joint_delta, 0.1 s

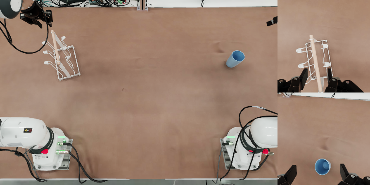R joints -1 -10 -19 -126 26 123 -50, 531 -630 343, 29 34 -89, 33 -91 -24, 89. L joints -2 -13 -2 -128 3 125 -13, 525 504 338, 18 2 -98, 13 -99 0, 44. Camera -96 42 1041, 35 0 -94, 0 -100 0

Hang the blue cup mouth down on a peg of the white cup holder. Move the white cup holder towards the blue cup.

R516501447438632521288500 L511441485371533612433501
